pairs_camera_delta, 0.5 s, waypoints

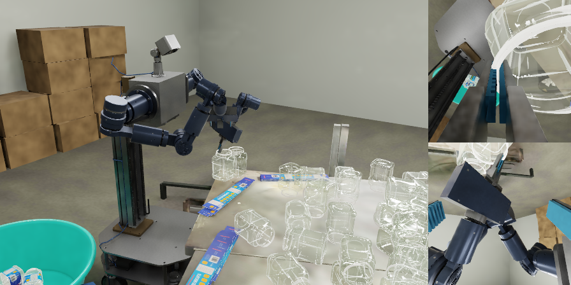R 32 -89 1832, 3 33 94, -100 -2 4, 92. L 29 41 2031, -37 89 27, 57 45 -69, 3. Camera 909, 0 -94 -34

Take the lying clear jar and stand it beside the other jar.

R: position x=+0 y=+0 z=+0 | L: position x=-2 y=+29 z=+3 rotation rx=+0.0 ry=+0.4 rz=+0.6 grip=-3
